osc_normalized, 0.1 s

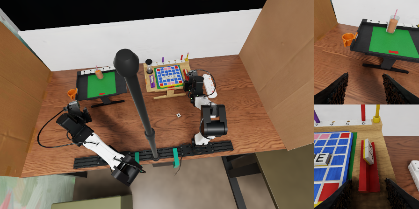R 433 -267 159, 91 3 -42, 3 -100 0, 45. L 235 385 249, 88 22 -41, 24 -97 -1, 45. Camera -194 -10 1011, 48 -3 -88, -10 -99 -2

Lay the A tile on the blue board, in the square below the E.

[-0.080, 0.035, 0.029, -0.009, 0.030, 0.026, 0.04, 0.000, 0.000, 0.000, 0.000, 0.000, 0.000, 0.03]
